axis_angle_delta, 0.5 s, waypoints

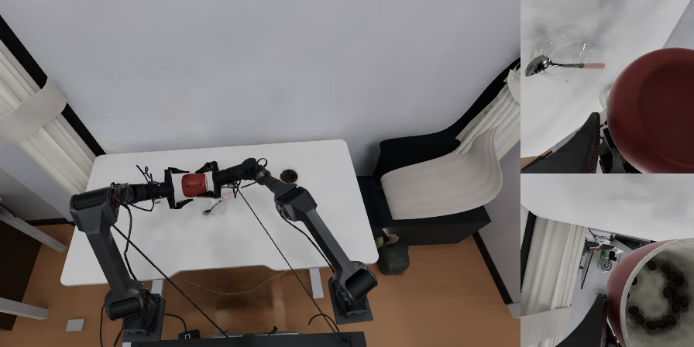R 443 162 152, 1 93 -37, -97 -7 -22, 90. L 433 208 163, 43 -73 -53, 82 5 58, 99. Camera -163 -49 1139, 54 -2 -84, -7 -100 -2

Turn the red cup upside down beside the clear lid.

right position: 0.2 0.0 0.6; rotation: 0.66 0.58 -0.48 2.1; gripper: 4.9
left position: 0.6 -0.8 -1.1; rotation: 0.80 -0.60 0.04 1.0; gripper: 10.0
